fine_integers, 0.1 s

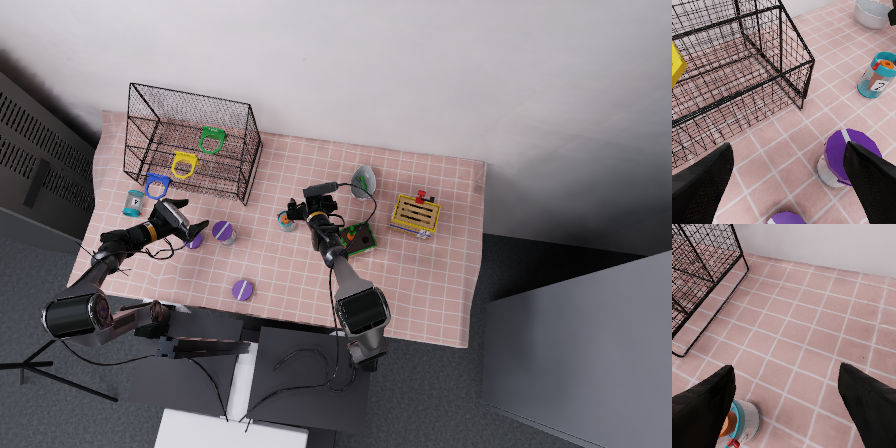R 389 -73 125, 64 37 -68, 39 -91 -12, 76. L 297 234 133, 63 -49 -60, -60 -80 2, 84. Camera -6 -209 1212, 29 4 -96, 14 -99 1
38914,-7334,12469,-26095,-4643,-10988,7613,29707,23414,13312,24428,-7921,12111,8421

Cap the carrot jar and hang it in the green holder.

37393,-7940,12342,-25727,-3585,-11953,7610,27713,25732,12158,25101,-7223,12257,8410
